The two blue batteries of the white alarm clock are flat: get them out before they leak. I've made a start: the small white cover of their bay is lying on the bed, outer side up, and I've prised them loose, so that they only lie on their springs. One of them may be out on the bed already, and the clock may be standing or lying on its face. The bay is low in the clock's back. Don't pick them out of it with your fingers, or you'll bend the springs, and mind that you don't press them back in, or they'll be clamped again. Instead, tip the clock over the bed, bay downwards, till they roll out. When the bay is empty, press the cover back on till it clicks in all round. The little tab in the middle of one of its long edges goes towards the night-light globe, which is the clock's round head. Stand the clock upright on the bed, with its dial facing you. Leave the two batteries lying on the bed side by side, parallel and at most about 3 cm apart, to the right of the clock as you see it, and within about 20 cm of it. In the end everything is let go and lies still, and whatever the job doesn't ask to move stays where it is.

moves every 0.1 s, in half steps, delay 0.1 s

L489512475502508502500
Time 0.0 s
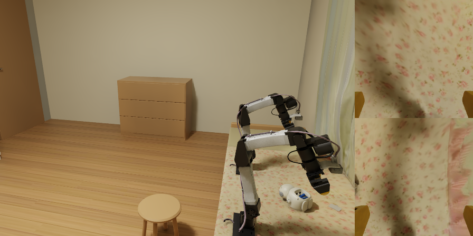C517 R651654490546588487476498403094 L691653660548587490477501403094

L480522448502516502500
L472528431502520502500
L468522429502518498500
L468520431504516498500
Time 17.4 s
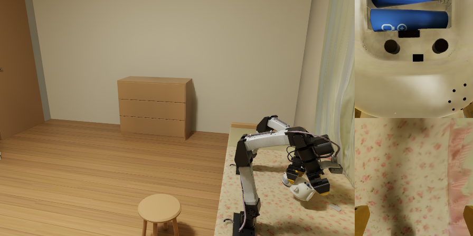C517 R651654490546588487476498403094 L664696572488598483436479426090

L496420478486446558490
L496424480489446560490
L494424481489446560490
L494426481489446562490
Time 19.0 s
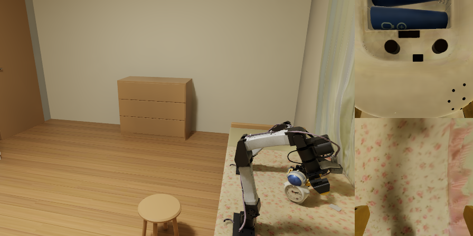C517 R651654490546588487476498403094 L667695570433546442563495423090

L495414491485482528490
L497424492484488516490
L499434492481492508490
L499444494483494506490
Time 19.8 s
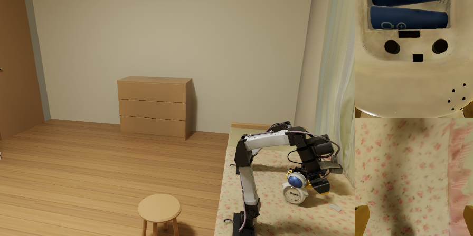C517 R651654490546588487476498403094 L667697569434539436570503429090

L502480498493496505490
L500490502498498502490
L501498506504498500490
L501500506
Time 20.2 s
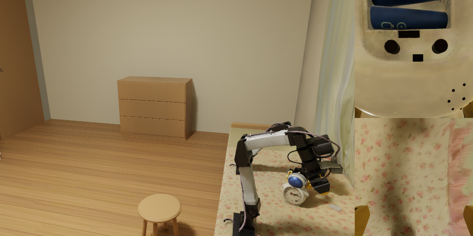C517 R651654490546588487476498403094 L667697569434536434571501429090

L501502506506498499490
L500502504508500497490
L498502504508500497490
L500502504508500497490
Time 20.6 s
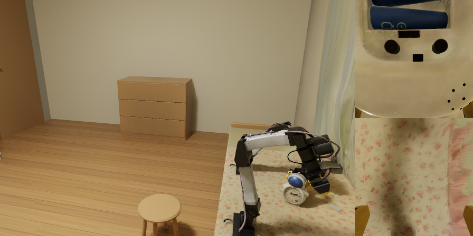C517 R651654490546588487476498403094 L667697569434535434571501430090

L500502504508500497490
L500502504508500497490
L500502504508500497490
L500502504508500497490
L500502504508500497490
L500500504506500497490
R505506530504502504500 L500498500502500500514
R513512561507504507500 L498496498498500502500
R520522602512508513500 L498496498
R522528622516516518500 L498492496
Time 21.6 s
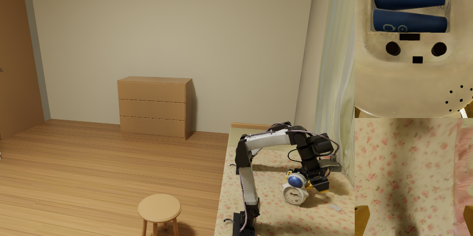C517 R653654498545589490479500402094 L667698569434537434571501430093

R525534628517524522500 L502492502
R529532628516530520500 L507492507496496502500
R531522629516532516500 L516492512496494502500
R531516629516534514500 L522492520496492504500
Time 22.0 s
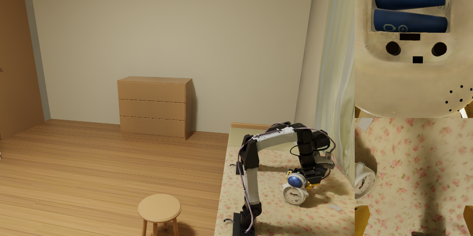C517 R656661522531595498478505403094 L667699570434537434571501430093

R533516631518532514500 L527490527496492502500
R534518635518532514500 L527486525494492503500
R532518637518530516500 L534480530492494499500
R530520641518526516500 L543472537490496499500
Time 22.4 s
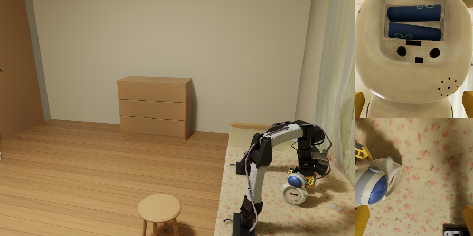C517 R662665546521598502468509406094 L671699574436538433574505433093

R530524641520524518500 L555468540487496493500
R528526638518522518500 L564466535482496486500
R517534595512518519500 L562466535482496484500
R508540555504514516500 L560466535484496484500
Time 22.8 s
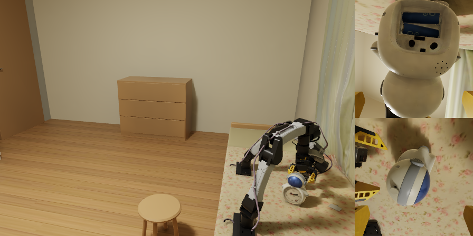C517 R667670568512599508460512409094 L677696583437538432576509435093

R503524522501510510500 L545474521484498486500
R501506512500506504500 L529482505486500487500
R499494510 L515486494487500491500
R499494510 L511484491489500495500
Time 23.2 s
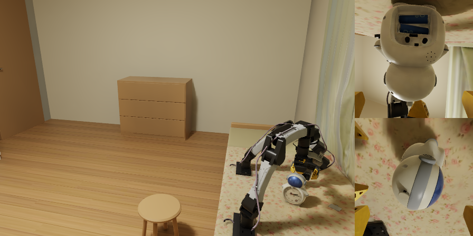C517 R668674572506599508454510412094 L683694587439539431576504436093

R499498510 L511484491490498497500
R499500510 L511484491490498497500
R499500510 L511484491490498497500
R499500508 L511484491490498497500
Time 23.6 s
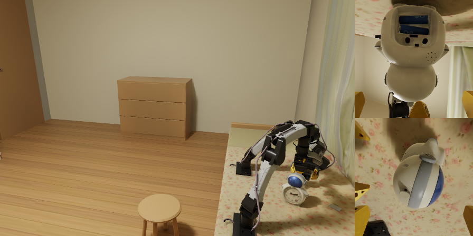C517 R668674572507599508454510412094 L683694587439539431576503435093

R499500508 L513482490492498497500
R499500508 L513482490492496497500
R499500508 L513482490492496497500
R499500508 L511482491490496497500
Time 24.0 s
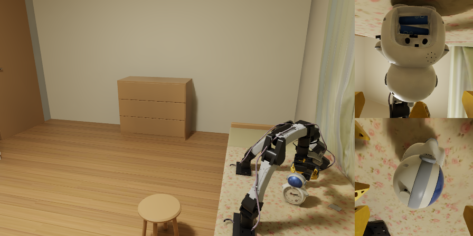C517 R668674572507599508454510412094 L683695587439539431576503435093

R501500508 L511482491490496497500
R501500506 L511482491490496497500
L511482491490496497500
L511482491490496497500
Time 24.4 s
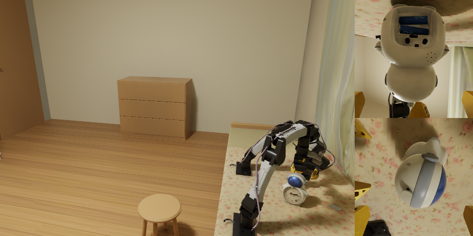C517 R668674573506599508454510412094 L683695587439539431576503435093

L511482491492496499500
R498512502 L509484491492496499500
R496524502498500502500 L507488493494498499500
R492546501494500505500 L506490495
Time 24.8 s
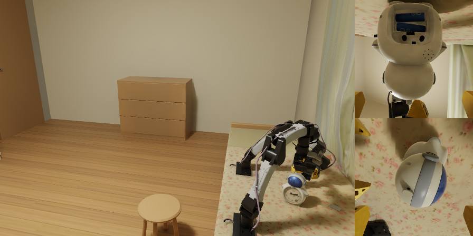C517 R668675573506599508454510412094 L683694587440538430576502435093

R490556501494500505500 L506492495
R488558497494500503500 L504492498
R489552493494502501500 L504492498
R491540491 L504494498
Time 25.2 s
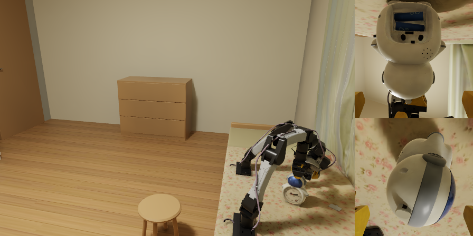C517 R667686575501600505454505411094 L684693587440538430576501435093

R495530491497502494500 L504494498
R497524488499500492500 L504494498
R497520488499500492500 L504492498
R499520488499500492500 L504492498
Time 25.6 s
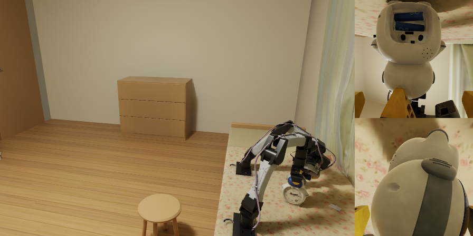C517 R667694575501600504454504411094 L684693586440538430576500435093

R497522488497500492500 L502494498
R497510488497500492500 L509498491497506488500
R497496488497500492500 L515500486497516476500
R499486490499500492494 L524506477499528458500
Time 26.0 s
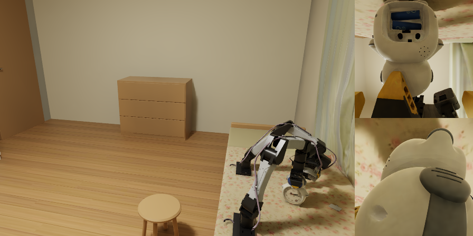C517 R666699575501600504454504411094 L684693586440538429576499435093

R501486490499500492494 L525516475502538443500
R501486490499500492488 L521522471505546435500
R501486490499500492488 L519524472506548431500
R501486490499500492488 L521528475506548431500
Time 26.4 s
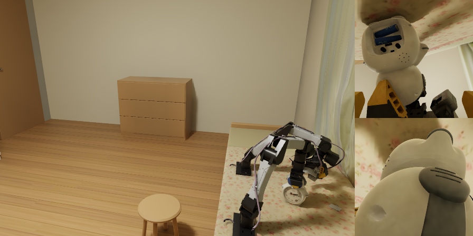C517 R666699575501600504454504411088 L691692582444552436563477426093

R499486490499500492494 L526530479508548429500
R503470494501500492494 L530532478508550429494
R506456497501500494494 L530530476508552429494
R510434503505500493504 L533530476508554429488
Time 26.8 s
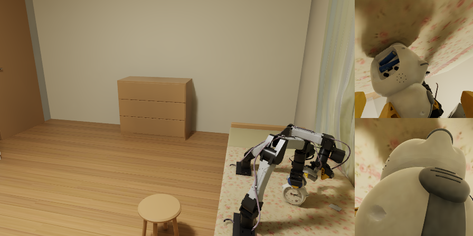C517 R666699574501600503454503411088 L695694576454573449529458414089

R517412510509500489500 L533530476510554430488
R522408501511496487500 L536528478510556430488
R519414486509490489500 L538528478512556430488
R520446443505474491500 L538526478514556430492
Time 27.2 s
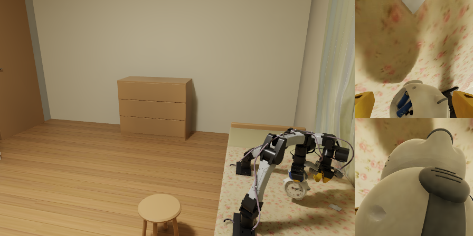C517 R666688574504600504455505411088 L701697571472586459489454412071

R526470406507462491500 L538524478516558430500
R524480374505450493500 L539524473516560430500
R517482369503442494500 L541524471516560430500
R514484378503434494500 L541522469516560430500
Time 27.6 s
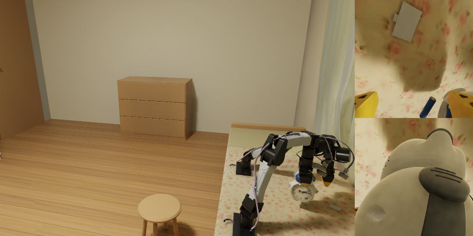C517 R669685558503600505467506406088 L707700566493594466451467419066

R511486382505430493500 L532522476518560431500
R511488382506430495500 L522514483515550442500
R508486380506430495500 L518498484508540451500
R507486382506430497500 L515508488506526467500
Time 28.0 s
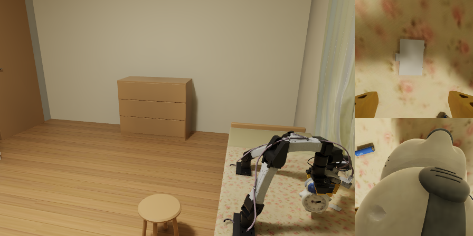C517 R672685536502600506493506400088 L713710559512594468424488436066

R509486384506428495500 L507530495510514483500
R519486385505428493500 L500520502509508491500
R525492384505428493500 L498512500507504493500
R522502391504432496500 L501502506507500493500
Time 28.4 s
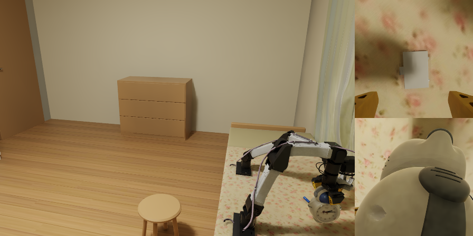C517 R672684514500600507522506403088 L716713558517593467419495442066

R520506395502434496500 L507492511507496491500
R514498442485450494500 L505492509507498491500
R508490483469466490500 L503494508505498493500
R502486514454480485500 L501492506503498494500
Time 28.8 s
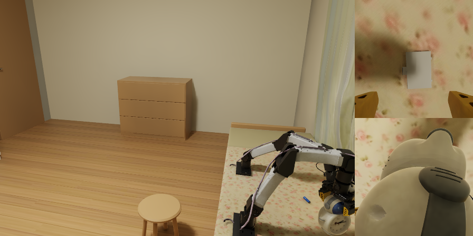C517 R673685499498600505544505410088 L717713558519593468419496442066

R493482527448490484500 L501492506503498494500
R485478524444500482500 L499494506504498496500
R485480512439508481500 L501490506504498496500
R485488508437512481500 L501488506503498494500
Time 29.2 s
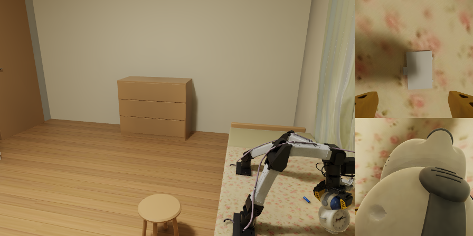C517 R673686505507597479555479419088 L717713559519593468419497442066

R485494506437512481500 L501488506503498494500
R485502508437512481500 L501488506504498496500
R487506508437512479500 L499488506504500496500
R489514509437512477500 L500488504503500494500
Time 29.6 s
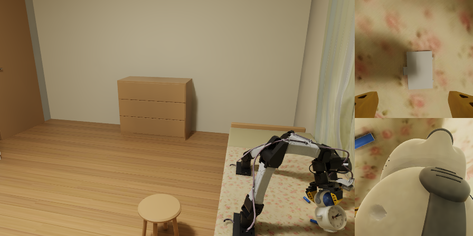C517 R670690511511587452554454429088 L717713559519593469419497441066

R491518511439510477500 L500488504503500494500
R495532509445510480500 L500488504503498494500
R499544506452510481500 L501488506503498494500
R504530496466508484500 L501488506504500496500
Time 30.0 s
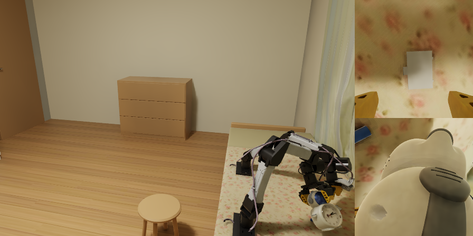C517 R668694516516573434550437441088 L717713559519593469419497441066

R509508487476506487500 L499488506
R510490483483504488500 L500488504503500494500
R510488483485502492500 L500488502503500494500
R511492487487502493500 L500488504503500494500
